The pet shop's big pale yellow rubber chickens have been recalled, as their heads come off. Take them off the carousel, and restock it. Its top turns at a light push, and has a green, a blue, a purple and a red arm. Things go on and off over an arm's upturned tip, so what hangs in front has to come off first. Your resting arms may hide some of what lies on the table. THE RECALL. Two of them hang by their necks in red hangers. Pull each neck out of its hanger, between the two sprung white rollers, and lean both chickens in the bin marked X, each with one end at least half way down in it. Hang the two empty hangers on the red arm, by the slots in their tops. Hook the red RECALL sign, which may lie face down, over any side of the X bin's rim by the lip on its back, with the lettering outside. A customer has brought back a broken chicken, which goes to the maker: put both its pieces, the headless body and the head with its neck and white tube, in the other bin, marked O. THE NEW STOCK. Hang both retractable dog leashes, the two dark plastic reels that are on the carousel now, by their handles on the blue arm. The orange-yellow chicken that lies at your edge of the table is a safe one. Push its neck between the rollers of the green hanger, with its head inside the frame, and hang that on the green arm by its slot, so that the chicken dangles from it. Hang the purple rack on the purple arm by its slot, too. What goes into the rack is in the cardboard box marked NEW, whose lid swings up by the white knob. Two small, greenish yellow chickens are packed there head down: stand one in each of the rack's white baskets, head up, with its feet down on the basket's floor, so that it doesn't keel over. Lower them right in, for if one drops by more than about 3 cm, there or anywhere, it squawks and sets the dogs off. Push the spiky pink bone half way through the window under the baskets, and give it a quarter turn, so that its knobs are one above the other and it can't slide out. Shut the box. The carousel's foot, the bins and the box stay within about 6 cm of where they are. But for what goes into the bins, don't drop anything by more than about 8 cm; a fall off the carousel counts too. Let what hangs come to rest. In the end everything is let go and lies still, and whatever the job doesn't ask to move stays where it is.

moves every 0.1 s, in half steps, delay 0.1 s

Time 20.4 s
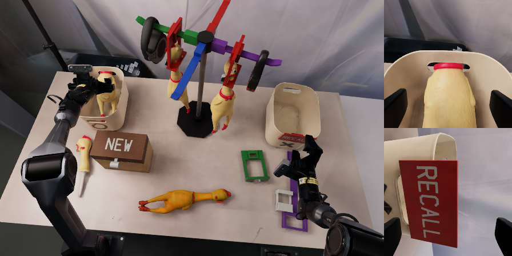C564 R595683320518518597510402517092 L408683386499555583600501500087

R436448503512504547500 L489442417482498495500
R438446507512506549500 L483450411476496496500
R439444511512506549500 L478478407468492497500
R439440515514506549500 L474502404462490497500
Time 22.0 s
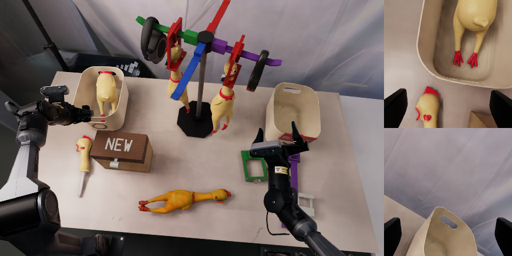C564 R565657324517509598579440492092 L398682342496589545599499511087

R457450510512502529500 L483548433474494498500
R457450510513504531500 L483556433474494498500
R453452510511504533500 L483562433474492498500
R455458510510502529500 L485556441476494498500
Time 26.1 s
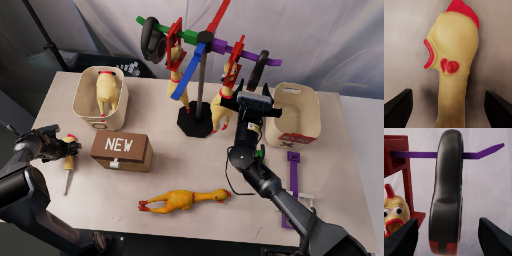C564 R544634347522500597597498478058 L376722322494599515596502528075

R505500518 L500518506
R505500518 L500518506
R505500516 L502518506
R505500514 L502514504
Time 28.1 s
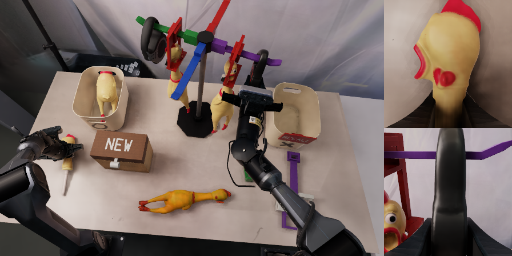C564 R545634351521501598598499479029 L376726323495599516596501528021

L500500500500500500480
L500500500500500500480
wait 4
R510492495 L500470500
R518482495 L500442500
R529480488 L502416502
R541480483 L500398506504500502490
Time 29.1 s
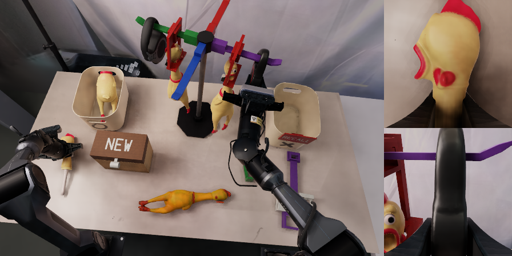C564 R547633351521501598598499479029 L376721323495599516596500528021

R544480478 L500394506
R533486483 L498424502
R533486481 L500424506504500504490
R536488479 L503418510508500503490
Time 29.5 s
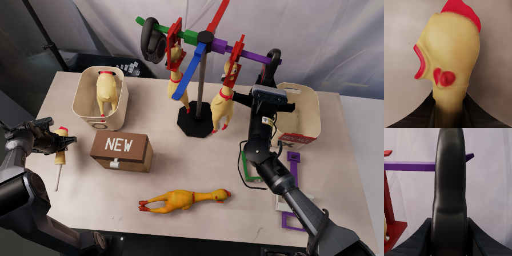C564 R554631348521502598598499479029 L376708324495598518596500528021

R544486476 L505404516510500505490
R535486481 L505420514508500505490
R538486477 L509422517510500505490
R544490472 L512418521512502505490
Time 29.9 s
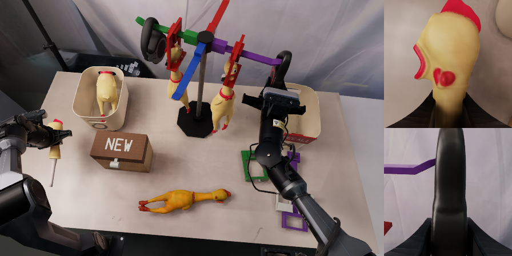C564 R559631346522502598598499478029 L377698326493597523596500528021

R552492468 L514406525516502505490
R540490473 L512422519514500505490
R518490452504492500490 L516424527516500505490
R500492432502486498490 L519422535518500505490
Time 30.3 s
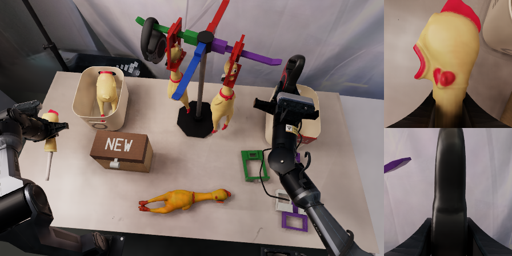C564 R566630340520502598598499480029 L378686330490595531596501527021

R495494414502484498490 L523410542520502504490
R495492434502488500490 L521426532516500503490
R487492435504486500490 L523430536518500503490
R476494428502484500490 L526430544520500504490
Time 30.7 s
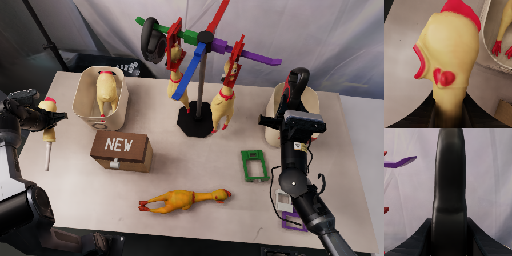C564 R566630330513501599599499487029 L380677336488592538596501526021

R469496414502480500490 L528422554524502504490
R475494434502484500490 L524434544520502504490
R463498441502480500490 L524436548520500504490
R449500442500476500490 L527438556522500504490
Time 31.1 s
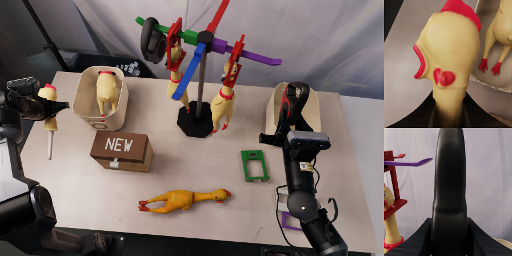C564 R562629319504500600600499496029 L384668343487587547597501525021

R436500433500472500490 L530432568527500506490
R450498448500478500490 L520446555521500506490
R448500454500478500490 L521450559521500506490
R438500455500476500490 L521452564523500506490
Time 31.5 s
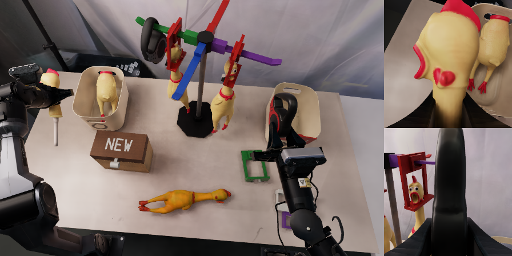C564 R553628310490500599599499510029 L388661352486582556597499524021

R426500450500472500490 L528448574527502508490
R443500461500478500490 L523454558523502506490
R445500464500480502490 L523466562521502506490
R439498465500478502490 L526476568521500506490
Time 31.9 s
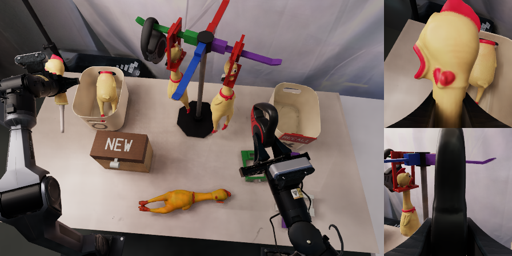C564 R542629304475500597597498525029 L392657362485575564597499523021

R427498462500474502490 L531480580523500506490
R443498468500480500490 L525482562519500507490
R442496473502480500490 L518504553514500505490
R434494475502480502490 L516524547510500503490
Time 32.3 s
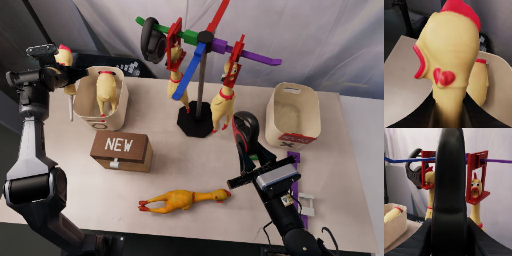C564 R531629298461501592592498539029 L396658372484570570598500522021

R420494474502476502490 L516542549510500503490
R436490481502480502490 L515538537506500502490
R433488489502480502490 L510542529
R423488494502478502490 L508542525
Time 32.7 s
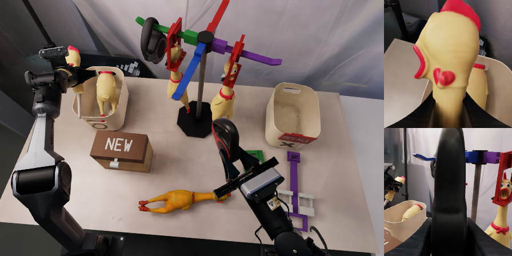C564 R520630295451501587587498549029 L398667378484569571598500522021

R409488495502474502490 L506548526506500504490
R425490494502478502490 L506536522506502504490
R426490504502478502490 L505550518
R425488516502480502490 L505562516
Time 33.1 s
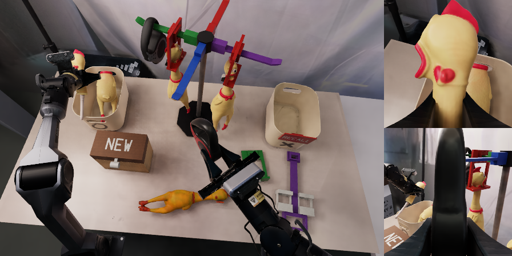C564 R507630296440501580580498560029 L398673381483567573598501522021

R414486525502478504490 L505572516
R438486521502486504490 L505558512
R442486527502486504490 L505564510
R446482530504488504490 L507570509
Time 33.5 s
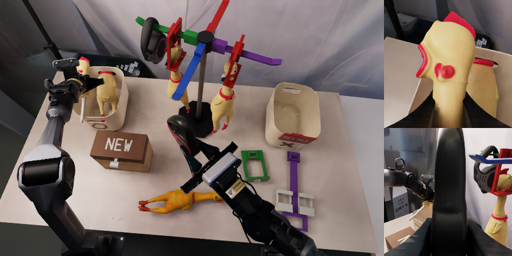C564 R496630300433502574574498567029 L398682383483566574598502521021

R449482534502488504490 L507572507
R454482528504490504490 L506572505
R471482516502494506490 L506562502494498496490
R487482517504496506490 L508568501492498495490
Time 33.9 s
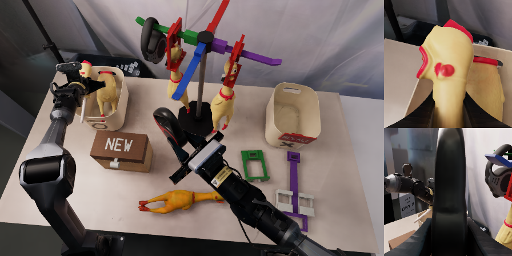C564 R488631305428503570570497572029 L397685384482563576598504520021

R500480520504498506490 L508574501491496493490
R502480522504500506490 L510578501491496493490
R501480518504498506490 L510580501491496491490
R501480514504498506490 L512582501491496491490
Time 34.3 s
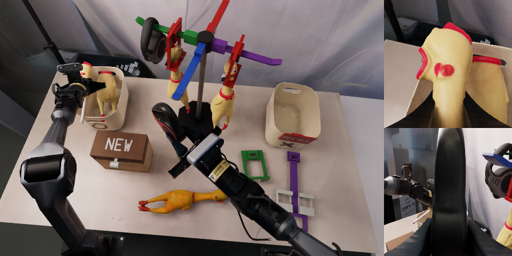C564 R488631308428504570570497572029 L397686385481562576598505520021

R501478514503498508490 L512584499491496491490
R499478514505498508490 L512588497491496489490
R499478512505498508490 L512590497489496489490
R498478506504498506490 L514590497487496489490
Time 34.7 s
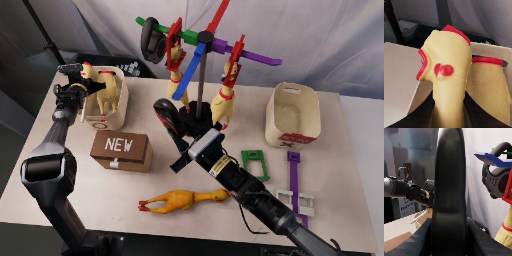C564 R489632311428504570570497572029 L397687386481560577598505520021

R498474502505498508490 L514588495487496487490
R496474498505498508490 L513588493487496487490
R496476498505500508490 L513588493487496489490
R496478498505500508490 L513586493485496489490
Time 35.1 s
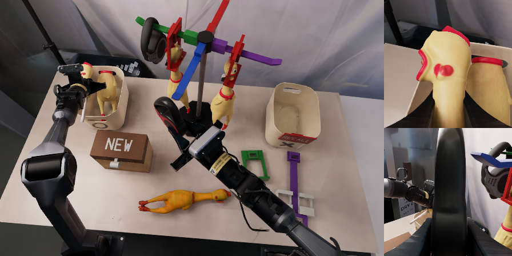C564 R489631312428504570569497572029 L397687386482560578598505519021

R496478496506498505490 L513586493485494487490
R496480494504498506490 L513588493485496487490
R496484496502498506490 L513588491485494487490
R498490496 L513586491485496487490
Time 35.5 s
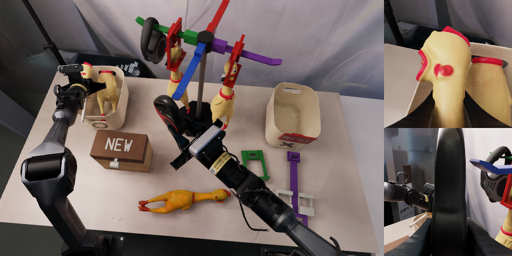C564 R489629312428501570570497572029 L397687386482560578598505519021

R498496496 L513586491485494487490
L513586491485496489490
L513586491485494487490
L513586491485494487490
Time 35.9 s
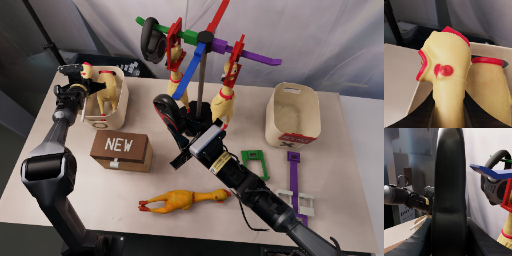C564 R489629312428500570569498572029 L396687386481560578598505519021

R509502513 L513584491481494488490
R514506527500498498490 L513584491475494486490
R517506537 L513582491469496484490
R520508545 L513578489467496485490
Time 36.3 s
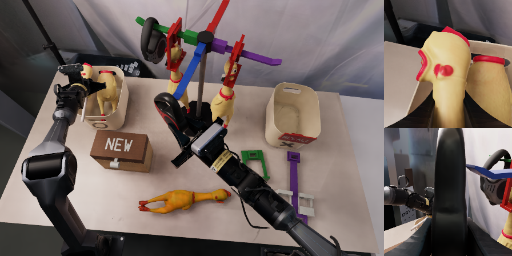C564 R490629314427500569569498573029 L396689386482564575598505520021

R520510551 L513570487465496485490
R522512554 L511560487465494485490
R525514556 L511552485467494485490
R525514558 L511542485467496487490
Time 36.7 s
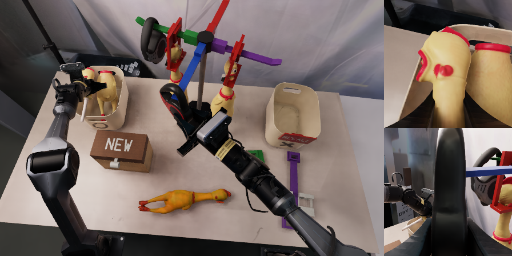C564 R493630323427500569569498573029 L396694386484574565598504520021

R527510562 L509536487471496488490
R527506560 L507530489473498490490
R522504550 L505520492481498491490
R520504543 L505514494483498493490
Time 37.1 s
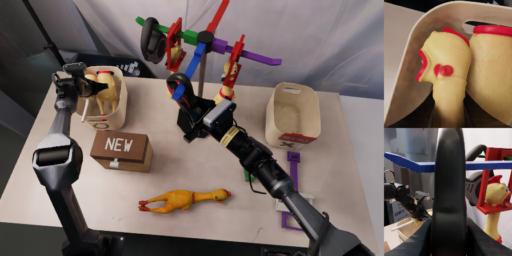C564 R497631332427500568568498573029 L397698385487583554598502521021

R517504537 L505514494486500495490
R517504535 L507514491486500497490
R517504531 L507516491488500497490
R516504527 L507516491488500497490
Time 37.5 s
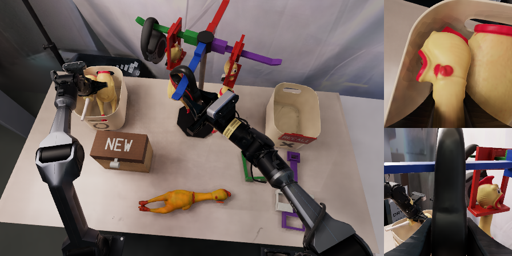C564 R498632337427500568568498573029 L397698385488585551598501522021

R514504519 L507516491488500497490
R511508517 L507518489486500497490
R511512515 L509520489486500497490
R511516517 L509522489484502495490
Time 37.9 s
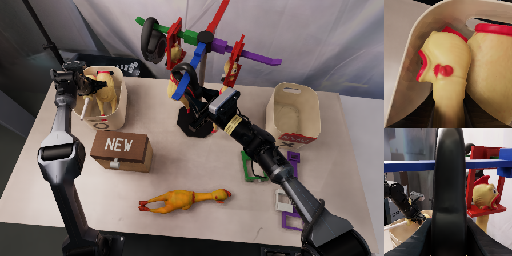C564 R499632338426500568568498574029 L396699385488587549598501522021

R511514515 L511522489486502497490
R511510513 L511522487488502497490
R509508511 L511522487490500497490
R509508511 L511520487490500497490
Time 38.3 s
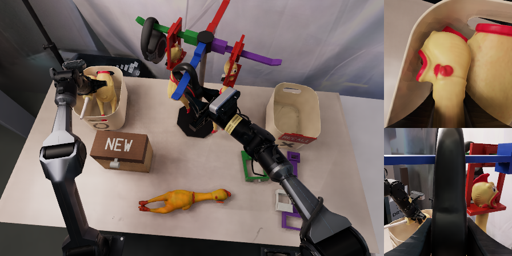C564 R499633339426500567567498574029 L396699385488587547598501522021

R509506509 L511520487490502497490
R509506509 L511520489490502499490
R509506509 L509518491492502499490
R507504507 L509516491494500498490
R506504505 L509514491494500498490
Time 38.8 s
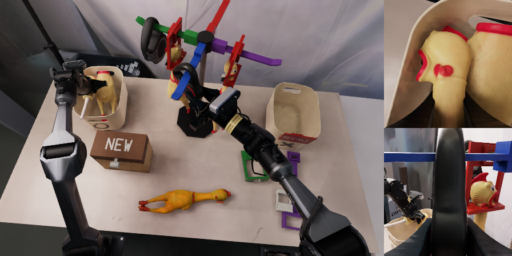C564 R500633340427500568568498573029 L396699385489588546598501522021

R504504504 L507512493494500498490
R504502504 L507510493
R504504504 L506508496
R504504504 L504508498
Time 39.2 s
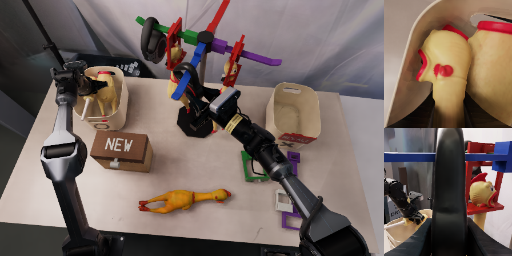C564 R500633340427500568568498573029 L397700384489589545598501522021

R504502502 L502506500
R502502502 L500504500
hold
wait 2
R502502500500500498540 L500502500500500500527
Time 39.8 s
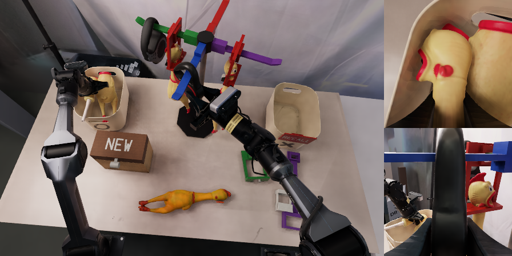C564 R500633340427500568568498573029 L397700384489589544598501522021

R502502500500500500540 L500502500500500500527
R500502500500500500534 L498502500500500500522
R494500495502498500514 L498498504
R494500495 L498496506
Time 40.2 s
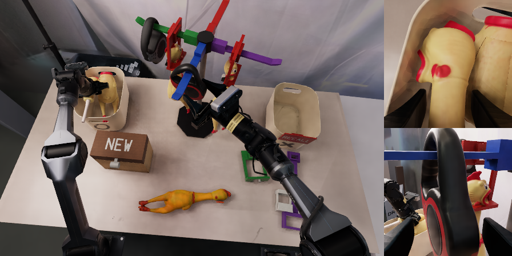C564 R501634341428501570570498572068 L398701383490590542598501522047

R494500495 L496496506
R494500495 L498496504
R494500495 L498498504
R494500495 L500482498504500502500
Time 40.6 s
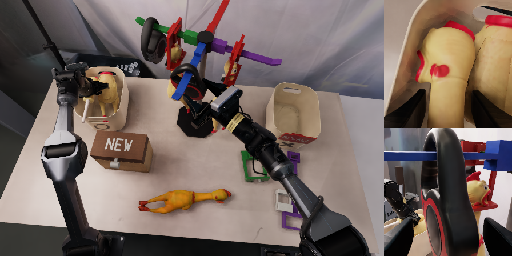C564 R501634341428500570570497572068 L398701383490590542598501522047

R496500496 L499466492
R498502496 L503442484508500501500
L504418478510500501500
L510398473516504501500
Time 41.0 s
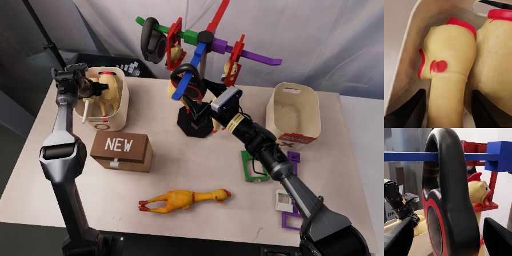C564 R501634341428500569569497572068 L399701380490591540598501522047

L512376475524506500500
L505386488526504500500
L511386491532506499500
L521388488536510497500
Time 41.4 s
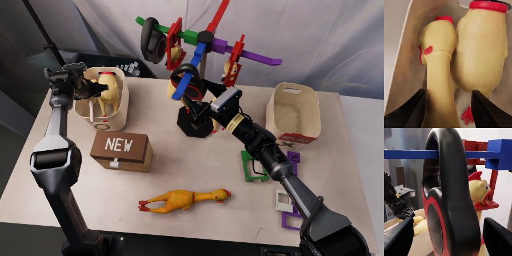C564 R501634341428500569569497572068 L403691374494590544598498518047

R520500480 L531390483542514495500
R541500463 L537390485546514492500
R558494451502504500500 L535398489546512494500
R577486454504510500500 L531406491544508494500
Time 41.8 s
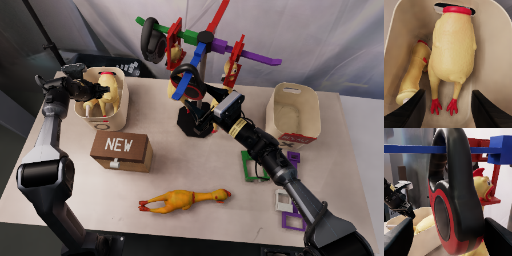C564 R505634335427500569569498572068 L410683369503583555599490509047

R575484458504514498500 L526412494540506497500
R575474480504526498500 L529412492544504498500
R574464502504538496500 L535408487546504500500
R582458519500550496500 L541402483550504500500
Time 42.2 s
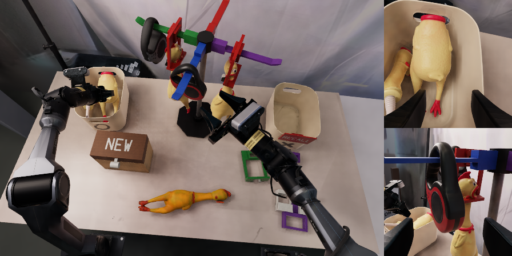C564 R518629330438498579579495562068 L419677365510573568599485501047

R584456525498554496500 L543398482552502502500
R574460522496548498500 L543396480552500504500
R564460519496540500500 L542396479553498506500
R555462514490534499500 L542396475553496506500
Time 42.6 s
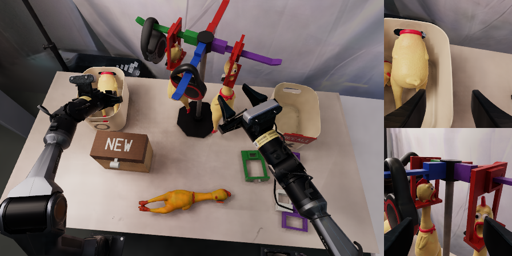C564 R528624334458500591591495541068 L428671361513560579599485495047

R553464514484526497500 L542396473553494508500
R533474507488516497500 L521410484541492507500
R514482501492512499500 L500426494528492504500
R515484517498516498500 L507422487532492503500
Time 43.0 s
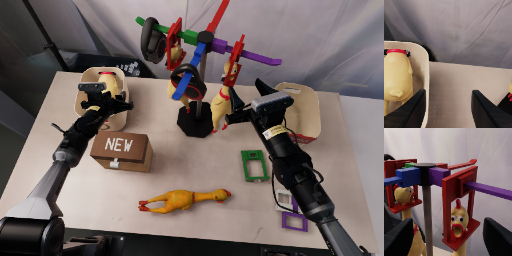C564 R533621335467507594594497533068 L437665357512548587599489492047

R521478536500520500500 L524414476541492505500
R517478533500518502500 L518418480536492503500
R510484545498514500500 L522412478540494501500
R500492554498508498500 L528406474542496503500
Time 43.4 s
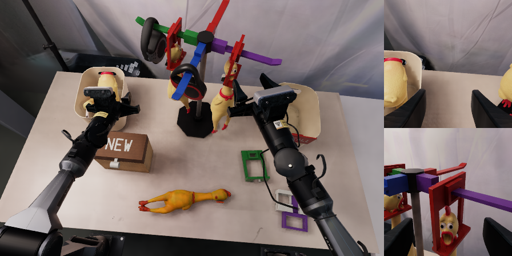C564 R536618339475506597597499525068 L442661353510539592599492493047

R500494554 L541398465546494504500
R504496548 L547394460548492504500
R507494532 L522408472538490501500
R510494529502490500500 L518410472536488501500
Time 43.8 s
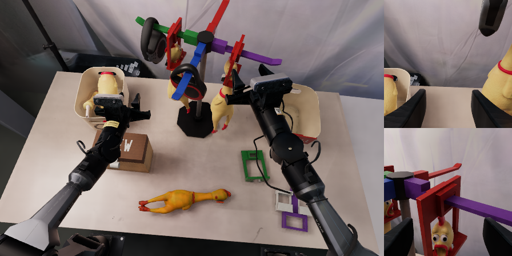C564 R536618347477507597597498523068 L453654348510523597599496490047

R513494533502482498500 L525408468536488501500
R510494527502482498500 L516418473530490502500
R508496529504474498500 L518416468528486500500
R511496533504468500500 L525412464528484500500
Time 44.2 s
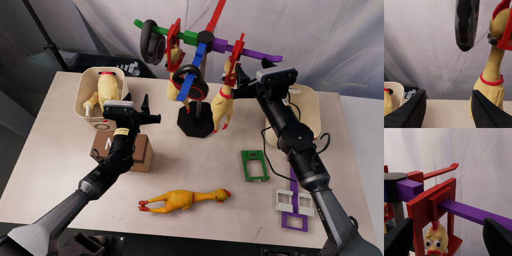C564 R539618351470508595595497530068 L459649344508514599600499492047

R515494541504462502500 L533406457528482498500
R513496541504460500500 L529404460526480496500
R508498527502470498500 L510418473522482496500
R506498528502468498500 L504430480518482495500
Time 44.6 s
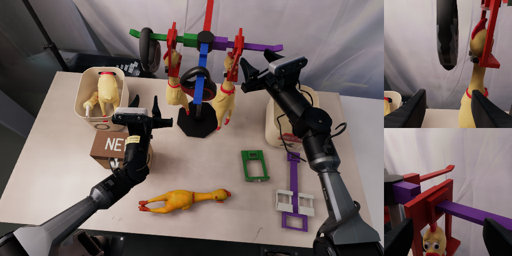C564 R542618358454506588588498547068 L468641338502506600600502498047

R504496530502466498500 L503436482514484495500
R504498524502470498500 L499440484514486495500
R504502520500474498500 L489446491512490495500
R503502518500476498500 L482452497511492493500
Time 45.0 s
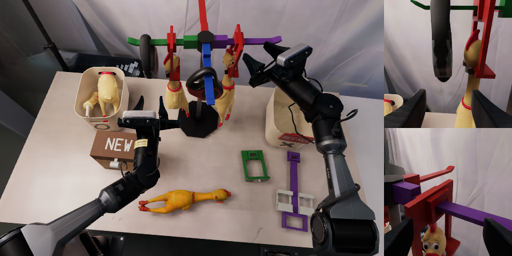C564 R543618363440505580580497560068 L471639335498504600600503502047

R503500518500478500500 L480456500511492493500
R503502514500480500500 L480456500511492493500
R503502512498482500500 L480456500511492493500
R503502512498482498500 L480454500511494493500
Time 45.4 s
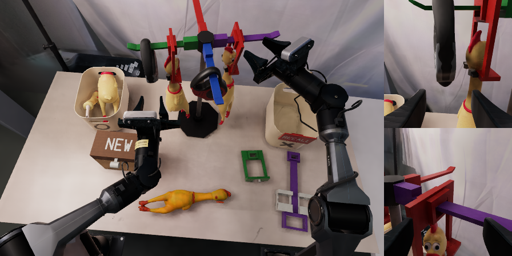C564 R543617366433504574574497567068 L471638336497503600600502503047

R505502514498482498500 L482462499509494493500
R505502510498486498500 L486472497506496496500
R504504504498490498500 L490480499
R504504500 L494490498
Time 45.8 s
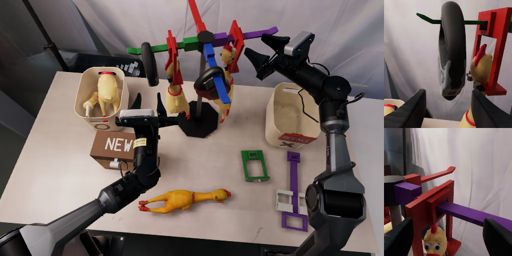C564 R543617368429505570570497572068 L470634335495500600600500505047

R504504498 L496498500
R504504498
R504502498
R504502498
